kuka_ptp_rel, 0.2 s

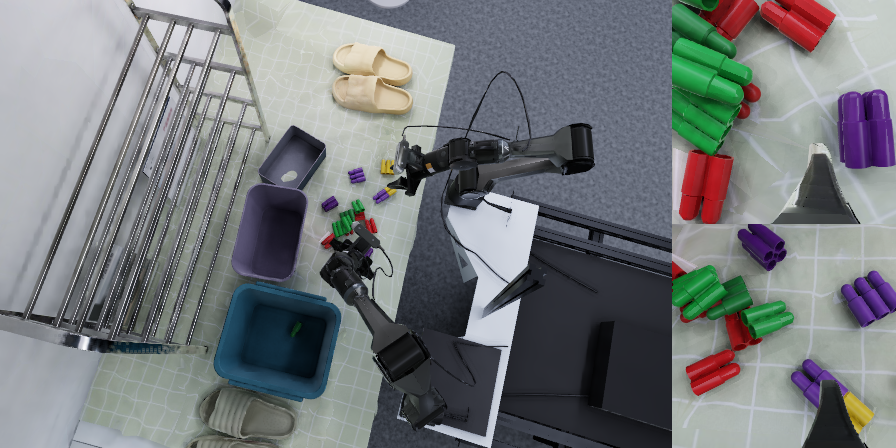R joints 11 42 -18 0 29 8, 200 -261 104, 61 11 -79, 8 -99 -8, 45. L joints -41 112 -77 -30 55 91, 240 -38 54, -18 -39 -91, -89 46 -2, 43. Camera 239 219 1309, 6 -25 -97, -97 -26 0

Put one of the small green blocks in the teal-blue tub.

R: GRIP(45.4)
L: PTP_REL {A1 -6.41, A2 2.24, A3 -10.99, A4 14.47, A5 2.90, A6 -5.14}
L: GRIP(59.3)
